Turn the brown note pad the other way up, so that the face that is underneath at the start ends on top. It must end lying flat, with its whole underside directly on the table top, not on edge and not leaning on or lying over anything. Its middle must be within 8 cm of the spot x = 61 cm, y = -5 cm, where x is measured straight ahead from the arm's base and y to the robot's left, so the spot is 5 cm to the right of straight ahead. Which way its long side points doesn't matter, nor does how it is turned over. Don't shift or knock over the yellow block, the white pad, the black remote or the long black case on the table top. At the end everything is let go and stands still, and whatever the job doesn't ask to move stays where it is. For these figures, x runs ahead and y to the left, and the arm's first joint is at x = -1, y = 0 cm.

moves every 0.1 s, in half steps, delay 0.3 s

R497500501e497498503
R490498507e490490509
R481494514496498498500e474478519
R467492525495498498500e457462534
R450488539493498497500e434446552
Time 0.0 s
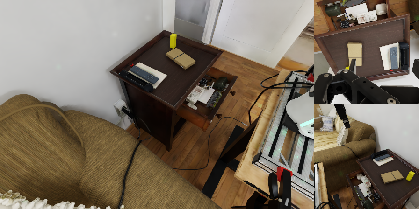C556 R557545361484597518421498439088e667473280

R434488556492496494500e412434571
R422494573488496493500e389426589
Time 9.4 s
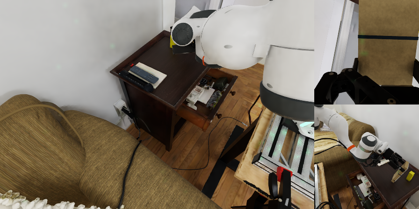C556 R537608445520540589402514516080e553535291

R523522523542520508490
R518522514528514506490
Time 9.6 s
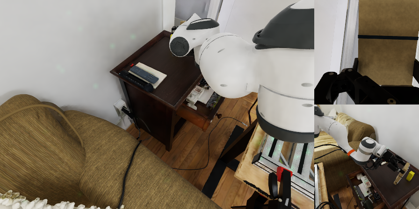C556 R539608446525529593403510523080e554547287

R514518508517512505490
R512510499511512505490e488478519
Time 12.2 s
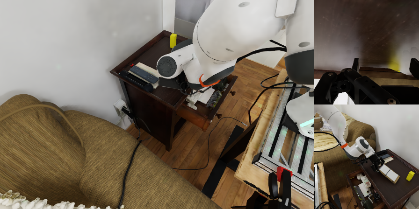C556 R525646410520570569404499529081e553517300

R518498479488508501490
R518498479488508501490
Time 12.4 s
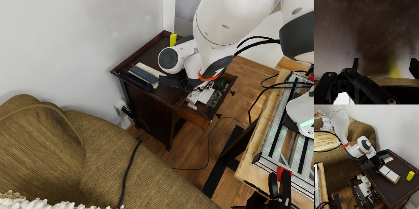C556 R525647410519574565405499530080e553515304

R520496480489508500490
R519496482491508500490
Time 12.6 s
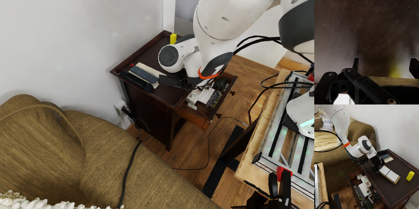C556 R525647410519575563405499530080e553514306

R520494485491508500514
R518494488493506501508
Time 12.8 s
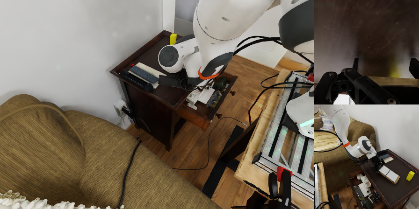C556 R525648409519575563405499530080e553514306

R514494493496504500508
R509494500
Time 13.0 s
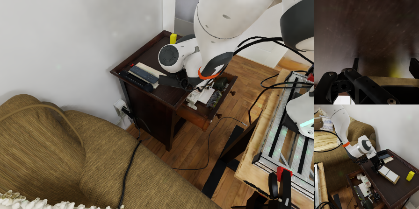C556 R525648408519576562405499531080e554513306

R502494505
R498498505
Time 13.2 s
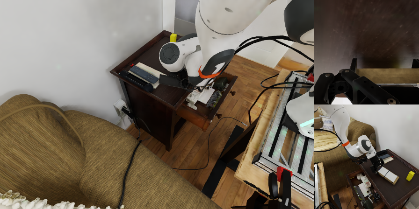C556 R527648407520578559406499533087e554511307

R497500507
R497500507
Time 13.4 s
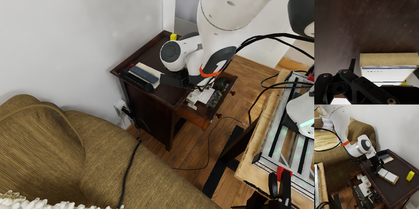C556 R528647406520579558406500534088e555509308

R497500507
R497500507
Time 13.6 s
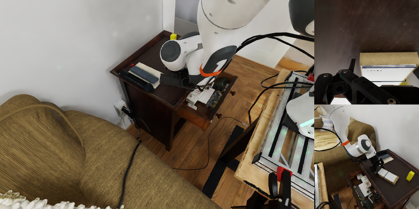C556 R528647406520579558406500533088e555509308

R497500507
R488458482
R479416458
R482418457
R489436460
R506464472
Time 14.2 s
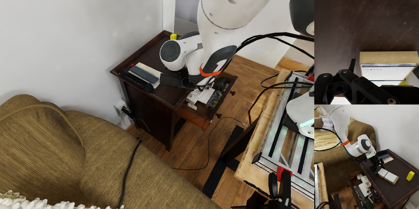C556 R527646406521578559406500533088e555508307

R515484487
R517492496
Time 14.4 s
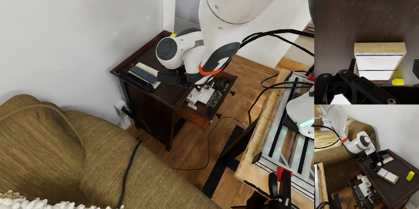C556 R524640404520577560406499533088e557505304

R512494497
R506494496
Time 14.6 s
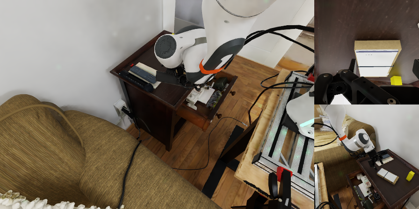C556 R523637402520578560406499533088e558502303

R500492496
R496494494
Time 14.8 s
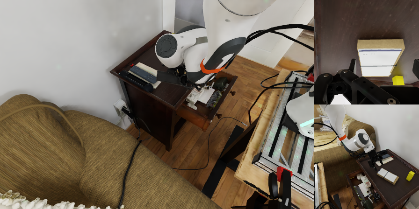C556 R525637402521578559406500534088e558502303

R495496496
R496498498
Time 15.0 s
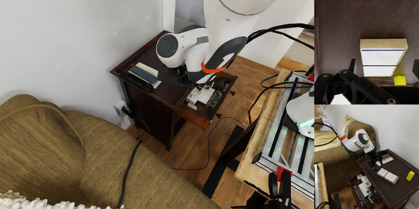C556 R526637402522578559406500534088e559501303

hold
hold
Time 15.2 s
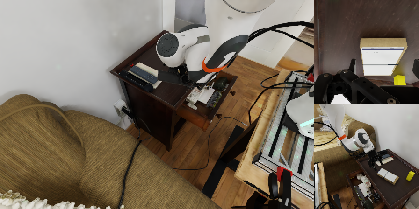C556 R525636401521578559406500533088e559501303

hold
hold
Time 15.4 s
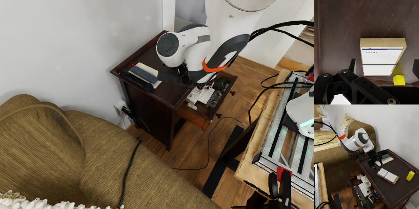C556 R525636401521578559406500533088e559500303

hold
hold
hold
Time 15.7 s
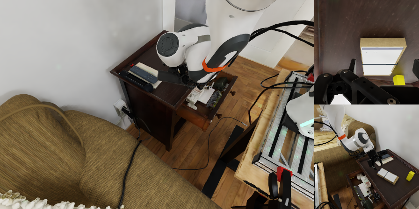C556 R525636401521578559406500533088e559500303

hold
hold
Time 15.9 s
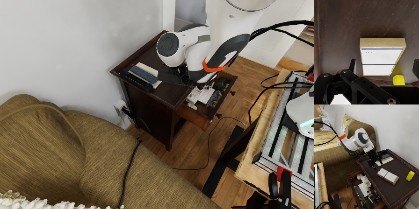C556 R525636401521578559406500533088e559500303

hold
hold
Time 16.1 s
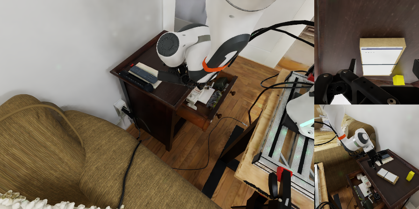C556 R525636401521578559406500533088e559500303

hold
hold
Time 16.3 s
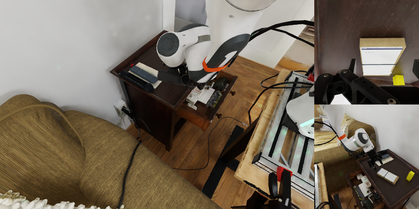C556 R525636401521578559406500533088e559500303

hold
hold
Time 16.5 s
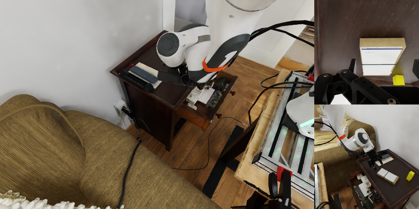C556 R525636401521578559406500533088e559500303

hold
hold
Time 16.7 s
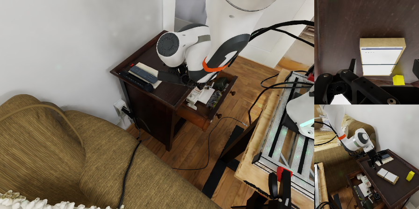C556 R525636401521578559406500533088e559500303

hold
hold
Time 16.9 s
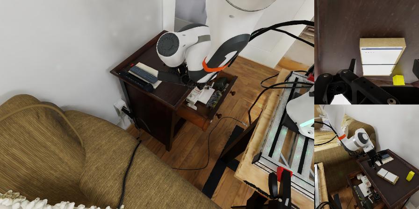C556 R525636401521578559406500533088e559500303

done
